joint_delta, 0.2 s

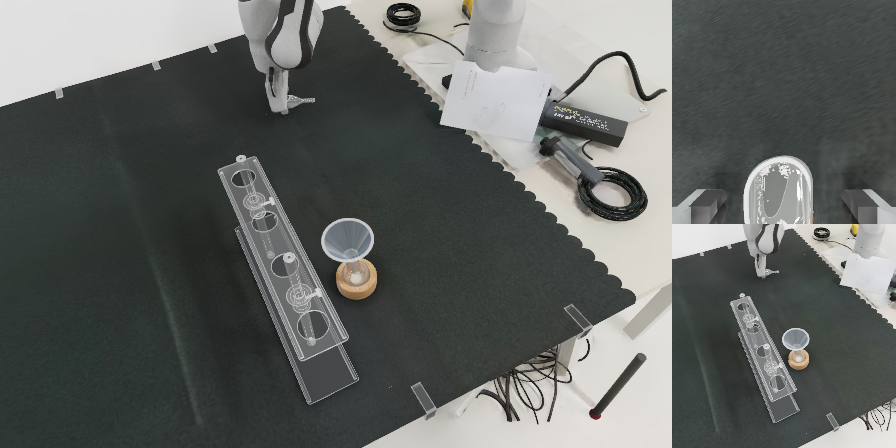R joints -18 34 -8 -130 13 158 32, 440 -229 19, -9 4 -100, -39 -92 0, 64. Camera 705 761 793, -22 -57 -79, -90 42 -6

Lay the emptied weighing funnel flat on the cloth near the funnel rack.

R502495499494499502501501
